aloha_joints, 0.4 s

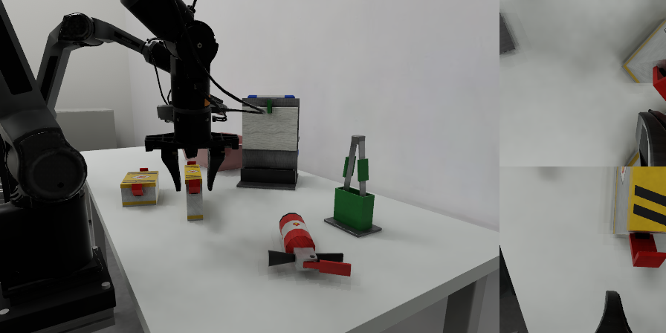R joints 7 79 -36 19 47 -73, 211 -218 94, 9 24 -97, 93 -37 -1, 46. L joints -30 114 -85 -30 59 46, 306 7 100, -14 -43 -89, -87 -38 31, 0. Camera -6 -723 243, 53 82 -22, 84 -55 0
[-0.522, 1.983, -1.475, -0.517, 1.032, 0.804, 0.00, 0.121, 1.382, -0.624, 0.333, 0.815, -1.271, 0.46]

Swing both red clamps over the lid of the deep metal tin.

[-0.541, 2.008, -1.512, -0.480, 1.065, 0.827, 0.00, 0.123, 1.371, -0.627, 0.323, 0.817, -1.266, 0.46]
